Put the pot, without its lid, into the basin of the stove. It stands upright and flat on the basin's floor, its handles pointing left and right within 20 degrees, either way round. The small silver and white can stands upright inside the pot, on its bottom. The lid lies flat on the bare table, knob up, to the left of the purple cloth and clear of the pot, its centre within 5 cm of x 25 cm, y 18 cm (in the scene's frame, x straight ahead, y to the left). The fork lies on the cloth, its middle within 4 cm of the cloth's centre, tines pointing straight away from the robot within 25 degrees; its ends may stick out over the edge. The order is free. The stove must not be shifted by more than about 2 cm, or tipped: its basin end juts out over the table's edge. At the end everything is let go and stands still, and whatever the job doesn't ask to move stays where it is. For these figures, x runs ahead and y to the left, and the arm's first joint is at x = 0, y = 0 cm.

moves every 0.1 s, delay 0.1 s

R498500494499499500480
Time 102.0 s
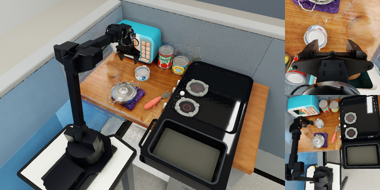C549 R486639420504598518406497535056

R491500490497499502480
R492500476495498502489
R495499465494498501500
R493499454492499501500
R492497448491498501500
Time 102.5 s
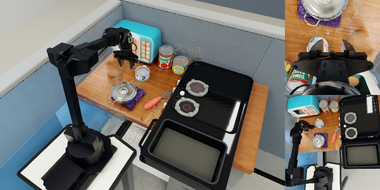C549 R483640410503599512405498532036

R491501454492498502500
R493505463493499501500
R495512477495499501500
R497517488497500501500
R498514496
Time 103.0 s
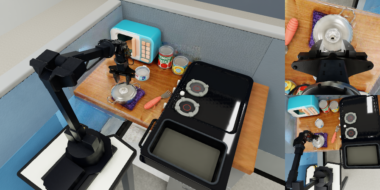C549 R481643391501600501404501529036

R498509499
R498505500
R498503500
R499502501
R498502501
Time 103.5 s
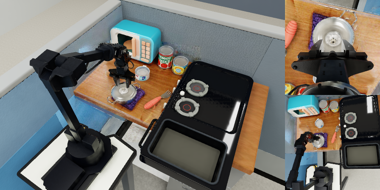C549 R481646390501600501404501529036

R498501501
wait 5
R500504500
R500508500
R499513500
R497517499500501502500
R498513499
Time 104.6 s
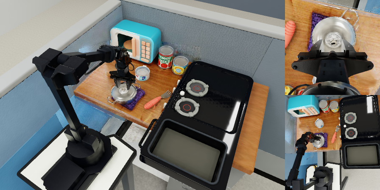C549 R481649391502600501404501529036

R499508499
R500504500500500500463
R499502499500500501464
R499500500500500501478
R500501499500500500488
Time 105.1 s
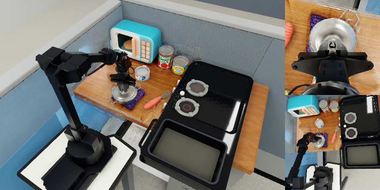C549 R481652390501600501404501529013

R499501500500500500488
R499500500500500500488
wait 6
R501488503502501500490
R502476506503502499490
R489471510503499500490
R476470516503495500490
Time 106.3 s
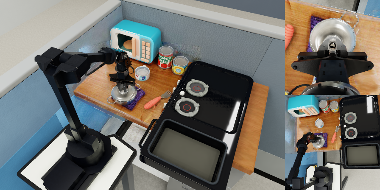C549 R480650390500600499404501529013

R460482522501493500490
R449495526500492500490
R444508528500491500490
R444516529501491500490
R455526523501492500490
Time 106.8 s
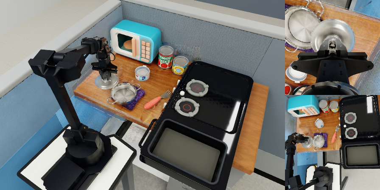C549 R461646401501600501402501522013

R466530517500494500490
R482530506498498500490
R492527498498499500490
R497518497
R497510498
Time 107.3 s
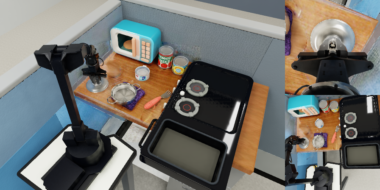C549 R450659407501600502401501515013

R497504501500500500520
R498501501500500500520
R498500501500500501515
R498500501
R498500501
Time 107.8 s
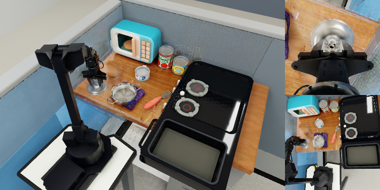C549 R450661406501600501401501515031

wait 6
R502487503502501500500
R504475506504502500500
R514464498503500499500
R523456491503497498500
R533465478500498499500
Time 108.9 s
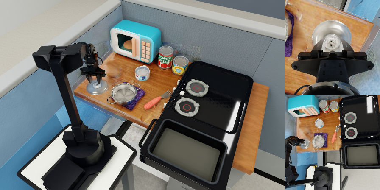C549 R450653405500600500401500514031

R541477469499501500500
R541489472
R536499476501502499500
R525511483499501499500
R516519489
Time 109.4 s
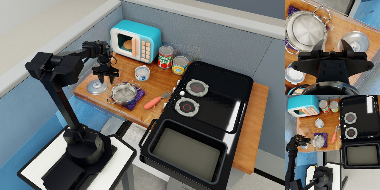C549 R466646394500600501401500512031

R509516494
R505510495
R504505497
R503502498
R503502498
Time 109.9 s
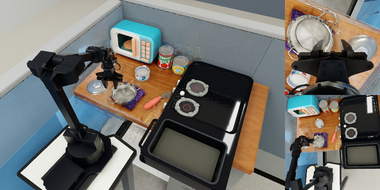C549 R468650392501600502401500513031

R503501498
R503501497
R503501497
R503500498
R501501499
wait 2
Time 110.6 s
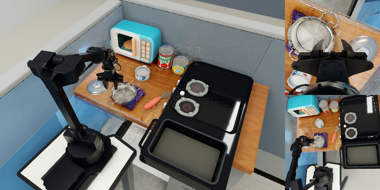C549 R469650392501600501401500513031

R501504500
R501509500499500500500
R500516500499504500500
R498521501499506501500
R498516500499504501500
R499511499499503501500
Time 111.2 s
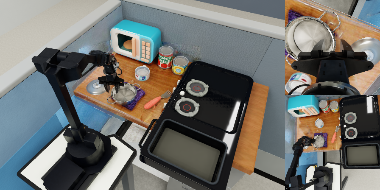C549 R469656392501600501401501515031

R499505500500502500468
R500502500500501500468
R499500500500501500483
R500500500500501500491
R500500500499500500491
